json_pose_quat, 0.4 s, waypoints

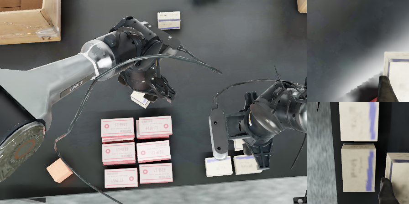R 167 -169 60, 0 0 -100, 100 4 0, 36. L 274 38 81, 0 0 -100, -58 -81 0, 36. Camera -3 -1 853, 31 3 -95, -3 -100 -4
{"right": {"position": [0.167, -0.169, 0.060], "rotation": [0.001, 0.693, 0.721, -0.002], "gripper": 0.036}, "left": {"position": [0.274, 0.038, 0.081], "rotation": [0.000, -0.952, 0.307, 0.002], "gripper": 0.036}}

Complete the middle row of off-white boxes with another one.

{"right": {"position": [0.169, -0.169, 0.031], "rotation": [0.001, 0.693, 0.721, 0.000], "gripper": 0.029}, "left": {"gripper": 0.029}}
